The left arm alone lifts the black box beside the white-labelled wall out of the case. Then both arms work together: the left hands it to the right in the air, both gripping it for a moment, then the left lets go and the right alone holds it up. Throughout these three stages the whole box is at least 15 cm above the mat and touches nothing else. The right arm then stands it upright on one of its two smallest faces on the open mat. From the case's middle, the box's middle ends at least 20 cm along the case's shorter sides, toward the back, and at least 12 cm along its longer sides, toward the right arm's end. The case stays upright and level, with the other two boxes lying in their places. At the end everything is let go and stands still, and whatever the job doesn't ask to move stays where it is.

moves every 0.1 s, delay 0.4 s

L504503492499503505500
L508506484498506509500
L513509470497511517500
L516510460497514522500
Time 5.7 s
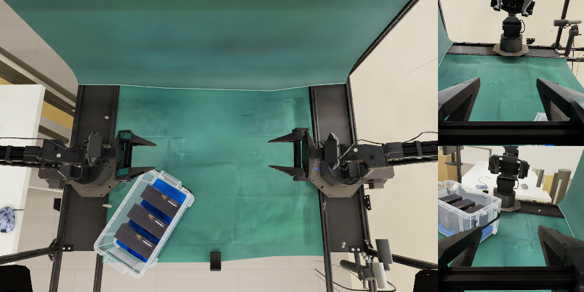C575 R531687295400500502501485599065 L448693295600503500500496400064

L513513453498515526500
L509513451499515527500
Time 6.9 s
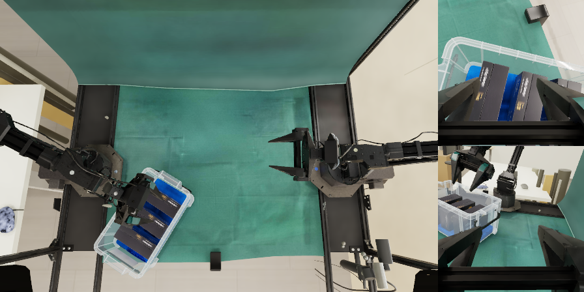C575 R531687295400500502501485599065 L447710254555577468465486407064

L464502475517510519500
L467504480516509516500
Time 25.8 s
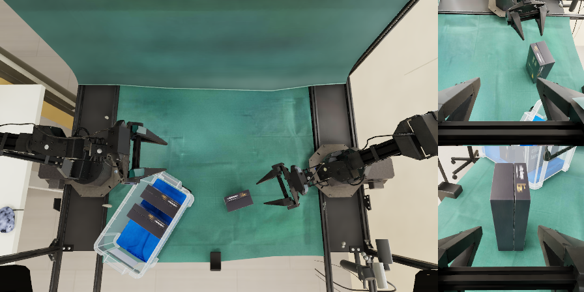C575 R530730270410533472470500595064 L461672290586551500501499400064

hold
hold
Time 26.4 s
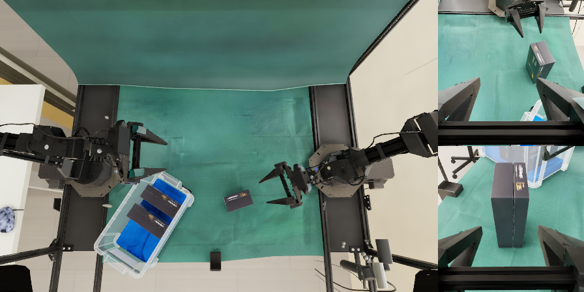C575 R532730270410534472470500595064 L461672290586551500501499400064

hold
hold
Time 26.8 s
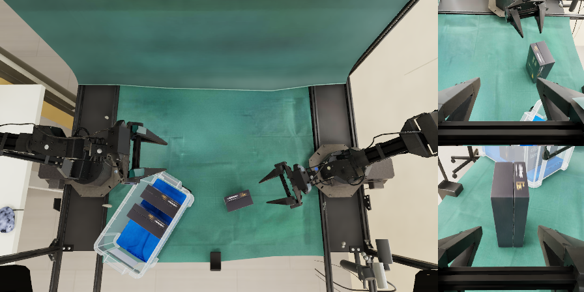C575 R532730270410534472470500595064 L461672290586551500501499400064

hold
hold
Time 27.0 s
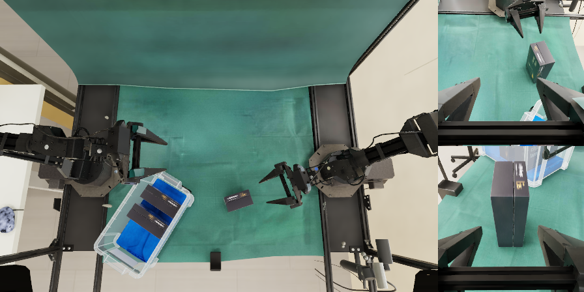C575 R532730270410534472470500595064 L461672290586551500501499400064

done
